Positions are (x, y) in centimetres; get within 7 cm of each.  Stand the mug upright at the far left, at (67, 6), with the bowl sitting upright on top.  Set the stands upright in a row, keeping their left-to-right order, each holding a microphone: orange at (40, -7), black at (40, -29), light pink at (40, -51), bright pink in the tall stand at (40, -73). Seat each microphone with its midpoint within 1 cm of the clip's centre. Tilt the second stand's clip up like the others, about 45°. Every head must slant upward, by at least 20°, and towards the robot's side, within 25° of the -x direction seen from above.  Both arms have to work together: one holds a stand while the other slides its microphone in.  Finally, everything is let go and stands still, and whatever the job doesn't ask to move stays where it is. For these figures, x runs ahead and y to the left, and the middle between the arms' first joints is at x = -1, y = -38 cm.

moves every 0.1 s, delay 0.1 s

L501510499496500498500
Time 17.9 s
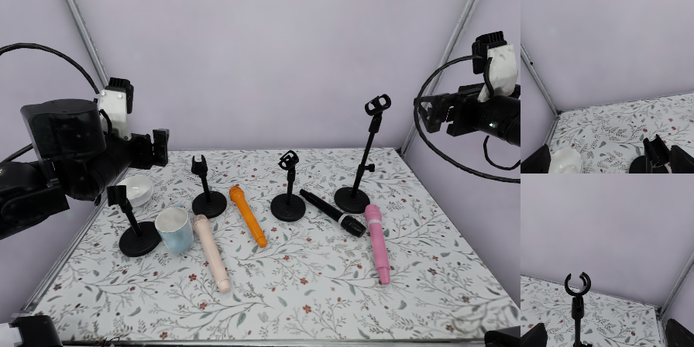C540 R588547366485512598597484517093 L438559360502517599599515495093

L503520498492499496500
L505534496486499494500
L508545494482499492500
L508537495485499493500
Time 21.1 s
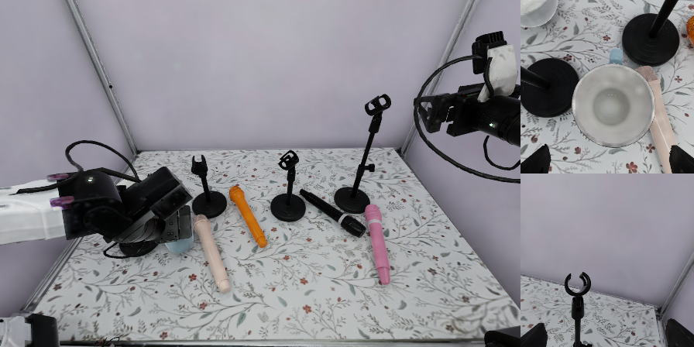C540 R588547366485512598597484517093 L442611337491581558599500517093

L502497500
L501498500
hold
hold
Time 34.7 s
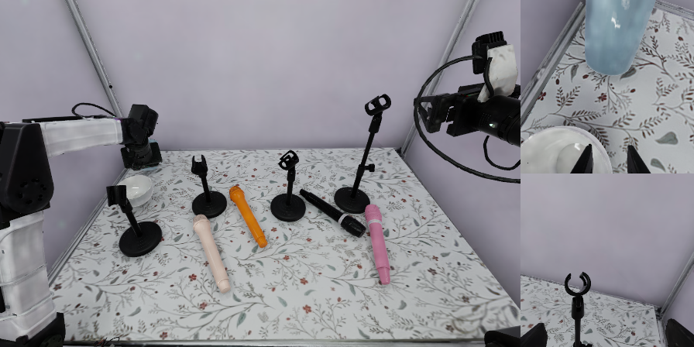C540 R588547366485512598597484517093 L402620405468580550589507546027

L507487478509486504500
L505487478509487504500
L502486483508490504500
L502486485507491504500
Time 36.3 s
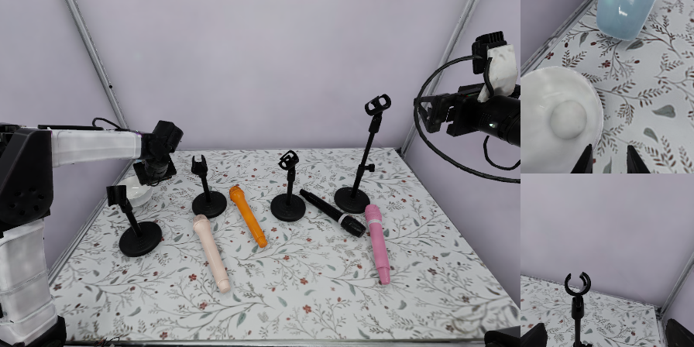C540 R588547366485512598597484517093 L411623394457576549580508559027

L496485492504497503500
L497487493503498503500
L498492495502498502500
L498499497
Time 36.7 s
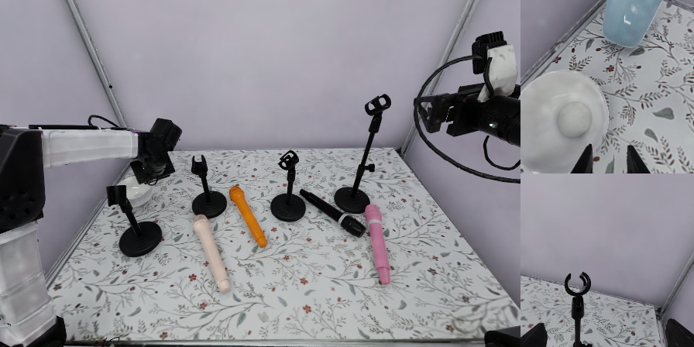C540 R588547366485512598597484517093 L410619393455573551579506561027

L498504497
L499505498
L500504499
L500504500
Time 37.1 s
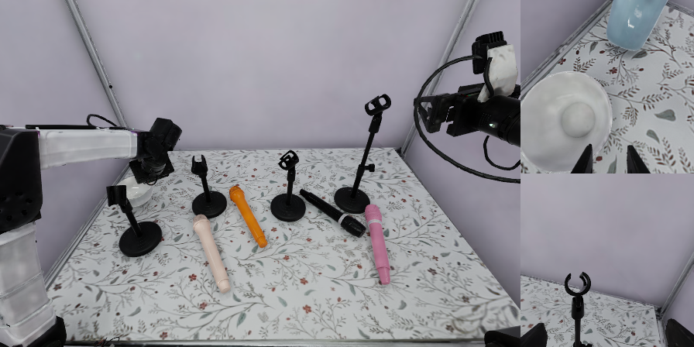C540 R588547366485512598597484517093 L410618392453573550578507562027

L500503501
L500503501
L500503501
L500503501
L500503501
L499501509499505499500
L498498517498509499500
L495496531498515497500
L493493544499518495500
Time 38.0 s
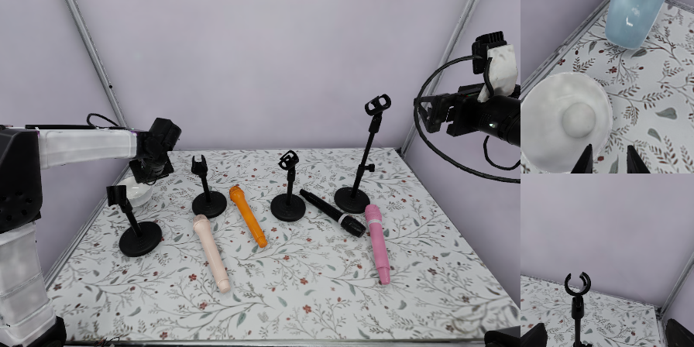C540 R588547366485512598597484517093 L410619393455574550580509559027

L495493541501516494500
L495494543502517494523
L496495544502520494523
L495494548503521493515
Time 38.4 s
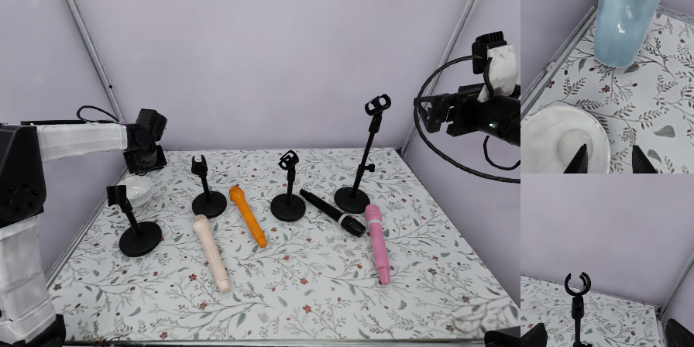C540 R588547366485512598597484517093 L405618402463576553586507550042

L489493552504521493540
L486493551505521493540
L488493550506521493527
L487492549507522494505
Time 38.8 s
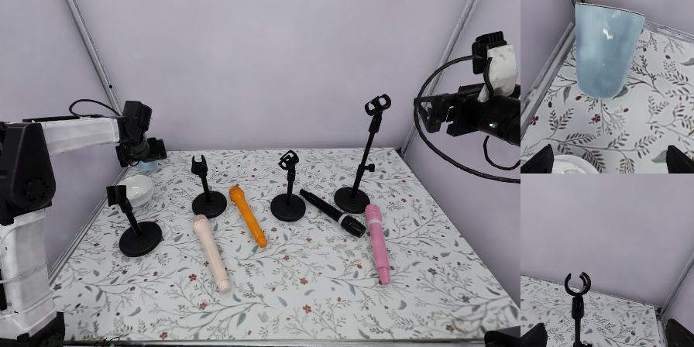C540 R588547366485512598597484517093 L398618416476578558593501536090

L488491546508521494500
L491490541508519495500
L492489535509517495500
L495489531509515496500
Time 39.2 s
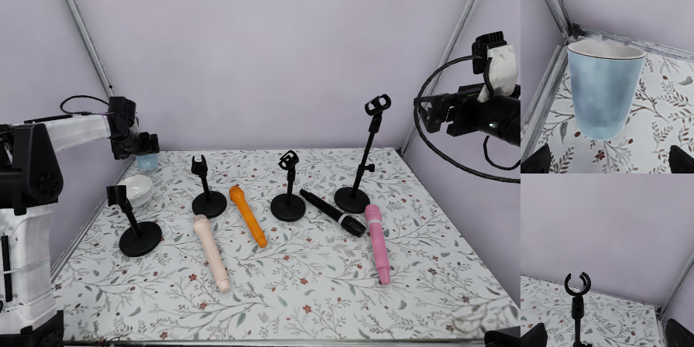C540 R588547366485512598597484517093 L392618425486577562597497526092

L496489528509514496500
L498489525508512497500
L498489522508510497500
L498489520508509498500
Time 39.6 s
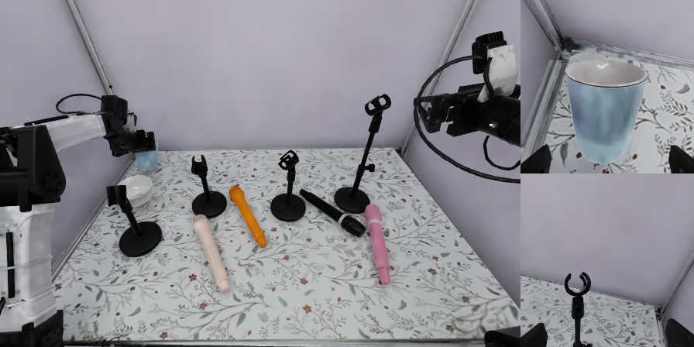C540 R588547366485512598597484517093 L389618430493576565598494518092

L498490519508508498500
L497490519508508498500
L496490519508507498500
L495490519508507498500
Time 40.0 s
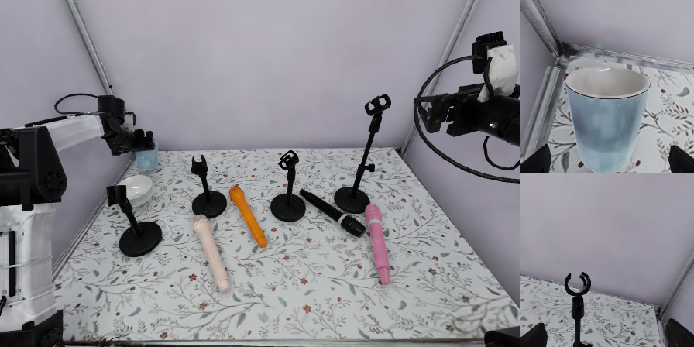C540 R588547366485512598597484517093 L387619431495575566599493514092

L497489518508506498500
L499488516508506498500
L501488514507505498500
L503488513507505499500
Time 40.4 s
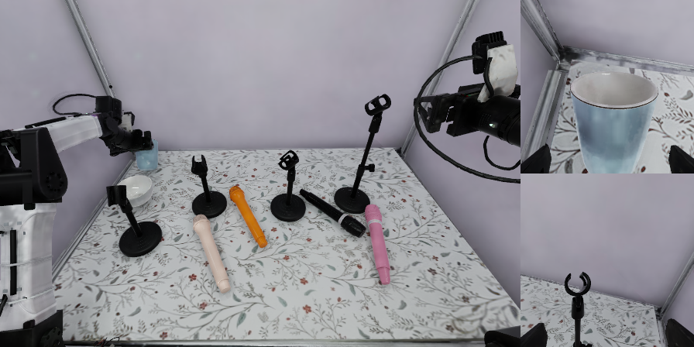C540 R588547366485512598597484517093 L386619433497575567599493513092

L502488513507505499500
L502489513507505499500
L502490511506504499500
L500492508504502499500
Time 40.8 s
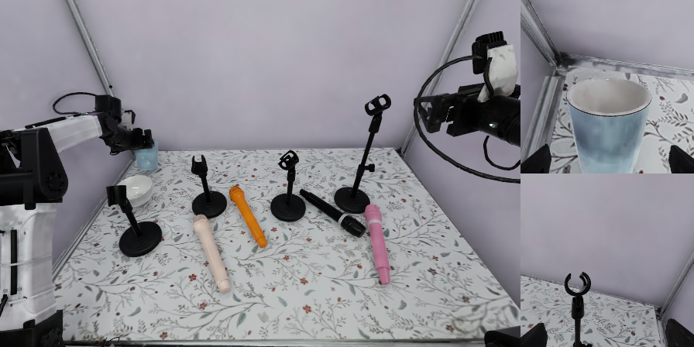C540 R588547366485512598597484517093 L386618435499572569599492510092

L500496504
L500499502
hold
L500502499
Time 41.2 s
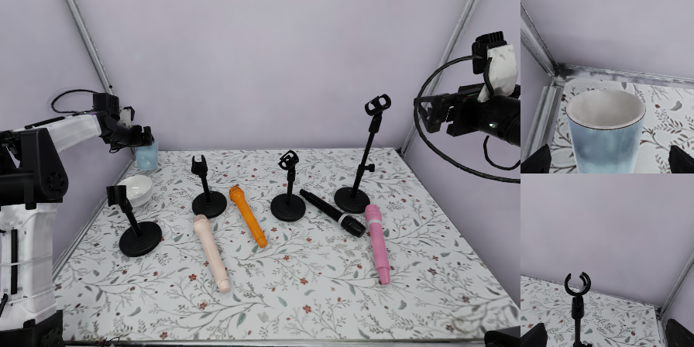C540 R588547366485512598597484517093 L386616437501570571599491508092

L500502499
hold
hold
L499508506
L498515513
